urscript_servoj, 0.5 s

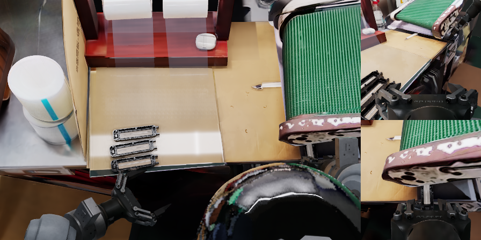R joints 19 -5 -122 136 92 12 52, 225 -367 40, 47 -17 -87, -34 -94 0, 51. L joints 88 -50 -16 -112 -9 10 49, 294 27 63, 21 -86 -47, -97 -24 0, 102. Camera 4 87 1161, 36 -15 -92, -37 -93 0
servoj([0.3360, -0.0941, -2.1360, 2.3785, 1.6124, 0.2161, 0.9028]) # right
rq_move(126) # right
servoj([1.5304, -0.8768, -0.2837, -1.9492, -0.1540, 0.1696, 0.8540]) # left
rq_move(0) # left

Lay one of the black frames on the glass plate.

servoj([0.3337, -0.0684, -2.1401, 2.3592, 1.6288, 0.2337, 0.8946]) # right
rq_move(124) # right
